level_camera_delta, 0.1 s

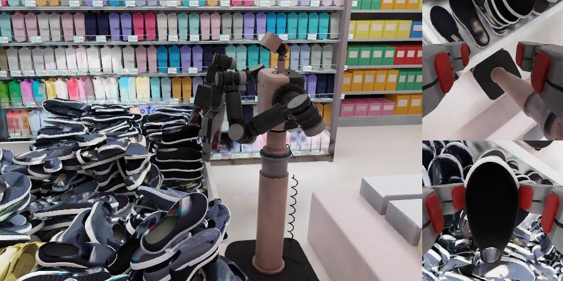R -82 665 1928, -25 96 -12, 51 3 -86, 67. L -3 681 1679, -9 94 33, 45 -25 85, 85. Camera 1015, 0 34 94, 100 0 0

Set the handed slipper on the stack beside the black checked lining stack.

R500501500499508501451 L500502501500495497501
